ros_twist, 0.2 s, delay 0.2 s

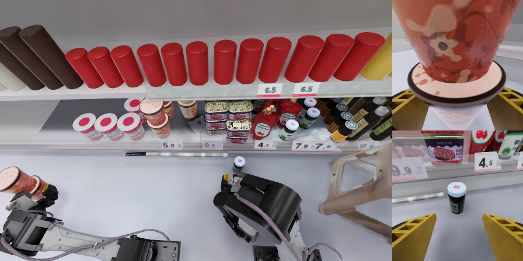R 276 -99 -31, 92 -20 -34, -21 -98 1, 77. L 197 797 -29, 81 58 -6, 58 -82 2, 82. Camera 26 9 700, 56 10 -82, 5 -100 -8

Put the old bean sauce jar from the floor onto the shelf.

right_twist: {linear: {x: 0.113, y: -0.022, z: -0.049}, angular: {x: -0.01, y: 0.01, z: -0.02}}
right_gripper: {position: 0.078}
left_twist: {linear: {x: 0.088, y: -0.220, z: 0.097}, angular: {x: 0.02, y: 0.01, z: -0.15}}
left_gripper: {position: 0.076}
